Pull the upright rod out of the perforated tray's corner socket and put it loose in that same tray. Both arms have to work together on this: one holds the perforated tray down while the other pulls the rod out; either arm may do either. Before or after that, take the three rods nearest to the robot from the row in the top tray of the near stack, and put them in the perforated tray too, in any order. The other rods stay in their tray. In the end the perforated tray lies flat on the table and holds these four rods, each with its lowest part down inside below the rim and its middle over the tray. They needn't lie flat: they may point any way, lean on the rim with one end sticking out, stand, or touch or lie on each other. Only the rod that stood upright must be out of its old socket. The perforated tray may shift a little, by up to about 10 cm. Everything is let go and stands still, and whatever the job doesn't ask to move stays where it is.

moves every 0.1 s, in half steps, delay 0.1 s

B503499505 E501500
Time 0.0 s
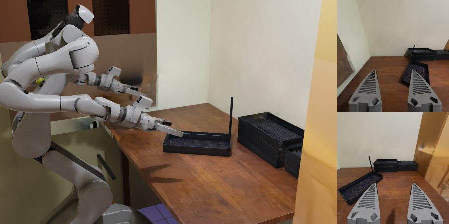C520 R512660628587537531535497406119e355604590 L466655751587536535537500407119e321605677 E500544

B505498511
B507497516
B509496519
B510496520
B511495520
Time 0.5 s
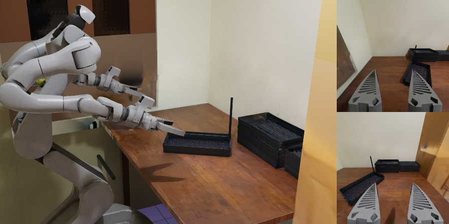C520 R514660631587537533537497407119e357604589 L465655753586536537539500408119e321605675 E500544

B511495520
B511495520
B511495519
B511494519
B511494520
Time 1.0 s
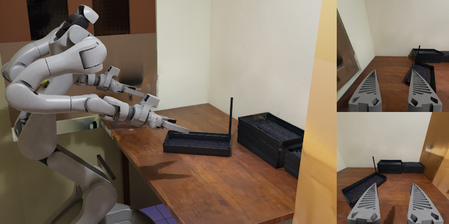C520 R519660637585537538542497409119e365604587 L463655756584536541544500410119e324605671 E500544

B511494520
B511495520
B511495520
B511495520
B511494520
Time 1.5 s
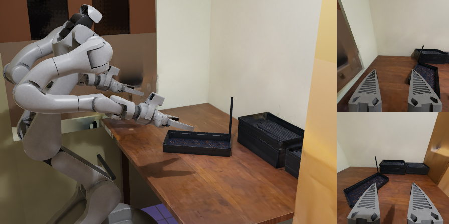C520 R522660642583537542546497411119e371604585 L462655759582536545548500412119e327605667 E500544

B511494520
B511494520
B511494520
B511495520
B511495520
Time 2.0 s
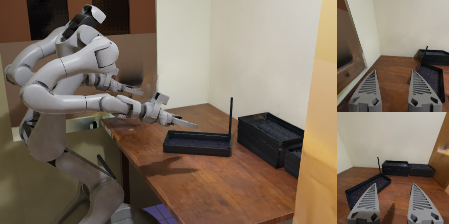C520 R527660649581537546551497414119e378604583 L460655762579536549553500415119e330605663 E500544

B511495519
B511494520
B511494520
B510494520
B510494520
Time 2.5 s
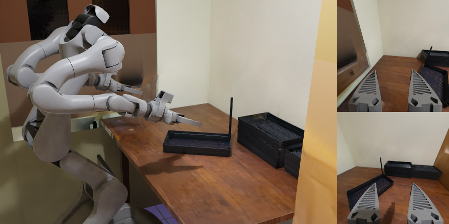C520 R530660655578537550555497417119e385604582 L458655765577536553557500418119e333605659 E500544

B510494520
B511494519
B511494520
B511494520
B511494520
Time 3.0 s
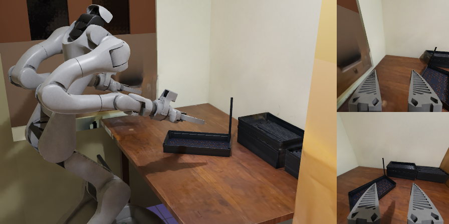C520 R534660661576537554559497419119e393604581 L455655767574536557561500421119e336605655 E500544

B511494520
B511495520
B510495520
B510495520
B510494520
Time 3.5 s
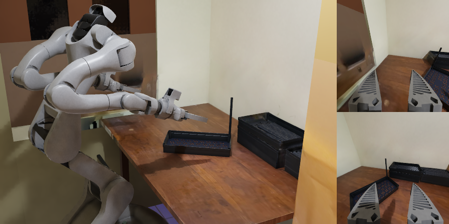C520 R536660667573537557563497422119e399604581 L453655769571536560565500424119e339605652 E500544

B510494520
B511494520
B511494520
B511494519
B511494519
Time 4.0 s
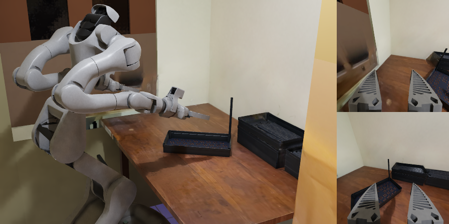C520 R539660675570537561567497426119e407604581 L451655772568536564569500428119e343605649 E500544

B510494520
B510494520
B510494520
B510494520
B510494520
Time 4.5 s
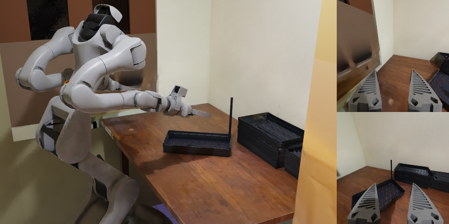C520 R541660681567537565571497429119e414604581 L448655774564536568572500431119e347605646 E500544

B511494520
B511494520
B511494520
B511495520
B510495520
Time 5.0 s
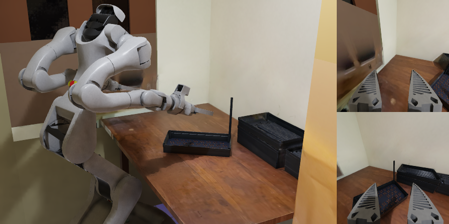C520 R543660688563537568574497433119e421604581 L446655776561536571576500435119e351605643 E500544

B510495520
B511495520
B509496514
B506497508
hold
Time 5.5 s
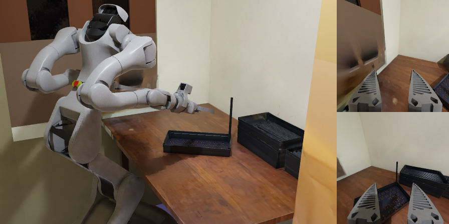C520 R545660694560537571577497436119e428604582 L443655777558536573579500438119e355605640 E500544

hold
hold
hold
R502506503498498501460 L518504494500504500460
R507512505494494502460 L534508488502508499460
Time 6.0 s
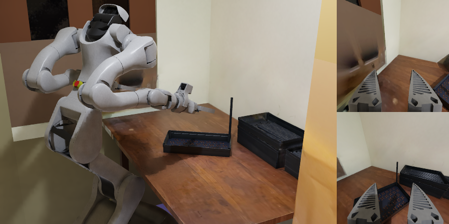C520 R545660695560538571577497437109e429605582 L444655777558536573579500438109e355606641 E500544

R511516511492492503460 L552516482502514499463e455524543
R512516516491490505460 L565514479502516499486e446532558
R514516517490490503460 L574516475500518497494
R514516517491490502460 L573518476500518497500
R514516517492490503475 L570518475500518497500
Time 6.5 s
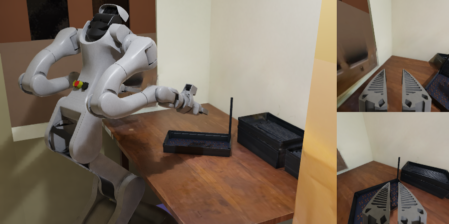C520 R547665696554545571581495442026e436614582 L456657773566534567572499430059e348611649 E500544

R514518517491490505500 L570518475502518499500e492542545
R510508513494492502500 L543512487502510499500e492528532
R511506514496492501500 L541512488502510499500
R511514514492492503500 L559516481502514499500
R515520516490490503500e575546507 L571516477502518499500
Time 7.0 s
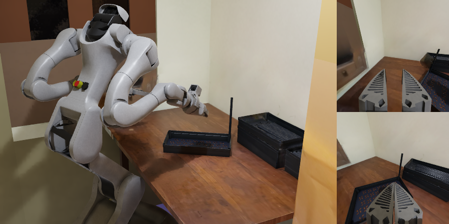C520 R550670699547552572586493449000e447626584 L471660768574532559563498422059e348620657 E500544

R510508513494492502500e554528501 L543512487500510500500
R511510511494492502500 L541512488502510499500
R511518511492492503500 L558518480502514499500
R516520513490490503500 L569516478502518499500
R511510511494494502500 L541510488503512500500
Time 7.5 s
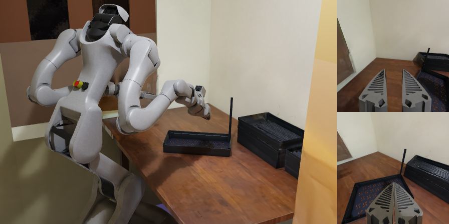C520 R553675701538560570590493457000e463635586 L487663762582530549552497415059e351630666 E500544

R513508513494494502500 L541512488503510500500
R511516511491490502500 L559516479502514499500
R518518514490490503500e579512506 L569516478502516499500
R512512509494494502500 L543512489502510499500
R518510506493494501500 L543512489502510499500
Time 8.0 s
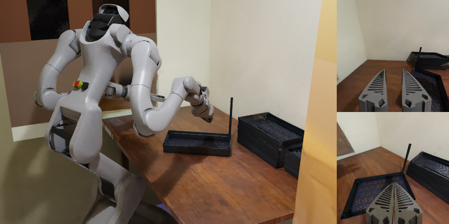C520 R555680704531566568593493464000e479640589 L500666758587528540542497409059e356637675 E500544

R514516512491492502500 L559514481502516499500
R518518514490490503500 L569514478503518498500
R509512511494492502500 L543510489502510499500
R510512510494494502500 L544508488502510499500
R507518512491490505500 L558512480502514499500
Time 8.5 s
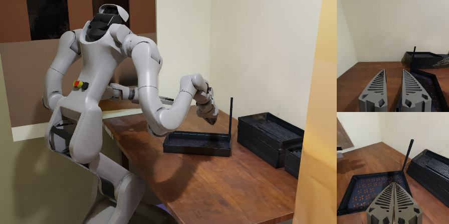C520 R558683705527571565595492469000e491641592 L512669754591527531533498406059e361643682 E500544

R514520514490490503500e577486508 L568516480503516498500
R511510511494494502500e553484499 L543510489502510499500
R516512508493494501500 L543508489503512498500
R514520512491490502500 L558514480502516499500
R514522512490488503500 L571512477503516498500
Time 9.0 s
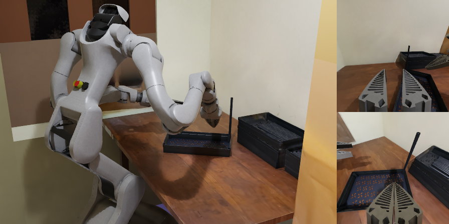C520 R560689707519577561597494477000e505638594 L526672749595525520521498402059e369648692 E500544

R512510509494494502500 L545504490502510499500
R511514511494494502500 L545504490500510497500
R510528513491490505500e557472508 L559512481500514497500
R518528514490490503500e567464508 L570510475502516496500
R522512508494494499500 L544502488502510496500
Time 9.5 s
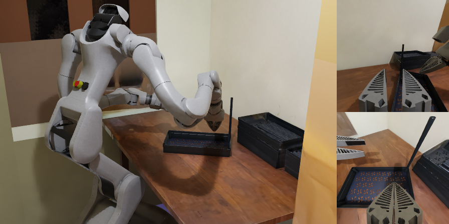C520 R562695710511582556599497485000e517634597 L540676744597524509509499400059e379652701 E500544

R517516509494494499500 L547502488500510497500
R510534510492492503500 L561508480500514497500
R520534512492492503500 L572506479501516494500
R520516510e536474507 L545502490499510496500
R517516509499498498500e528476503 L547502491500508497500
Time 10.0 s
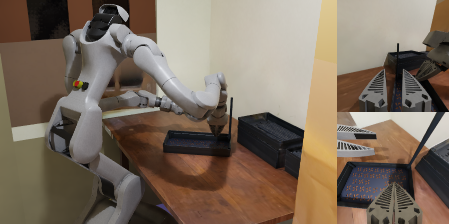C520 R564703711505586551600499492000e526630600 L553679740598522499499500400059e390653710 E500544

R512534506496496498500 L562508484500510497500
R511538507496496501500 L569506484500510497500
R513520507 L547500491500506497500
R512514509 L539498495
R504520505e508492501 L538502493
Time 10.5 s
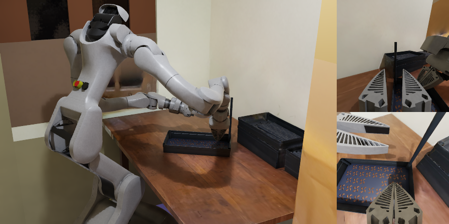C520 R566710712504587548600499494000e530627602 L566681737598521492492500400059e401652717 E500544

R502518503e510490500 L538502496
R507512502 L530502496
R502512503500498500500 L524500499
R501510502 L519500498
R504506502 L516500498
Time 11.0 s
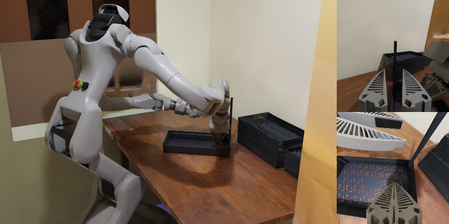C520 R566714712503588548600499494000e531626602 L572682736598520492492499400059e407651719 E500544

R501508502 L514502499
R501508502 L513502500502502499500
R500506503 L512502499
R500506503 L513500497
R500504503 L509500495
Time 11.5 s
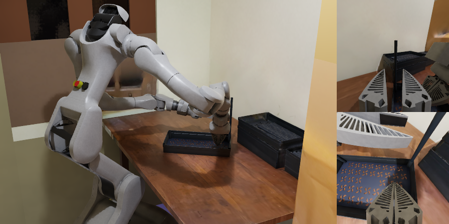C520 R567716712503588548600499495000e531626602 L576683736598520492491500400059e411650720 E500544

L506498498
hold
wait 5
R502506499 L504502499501500504500
R502512496 L509502498501500507500
R501520492 L520496497500500510500
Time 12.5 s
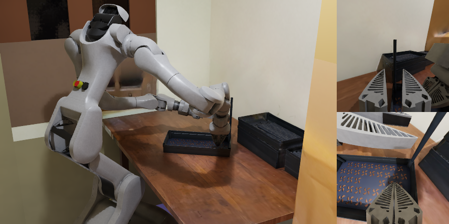C520 R567717713503587549600499495000e530627602 L577683735597522491491500400059e413649721 E500544

R500528487 L529496495501500514500
R496522488 L530494496501500514500
R495512494 L527492499501500512500
R498508497 L522492498502500509500e524486524
R498506497 L513496500501500507500e511490524
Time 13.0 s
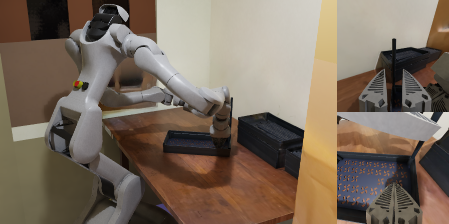C520 R567721711503587549600499495000e530627601 L584683733594532491490500400059e419647722 E500544

R499504496 L508498507499498506500
R499504496 L508496504499498506500
R499506496 L511496494499500506500
R499506496 L510496497
R499506496 L510498500499500506500e515488522
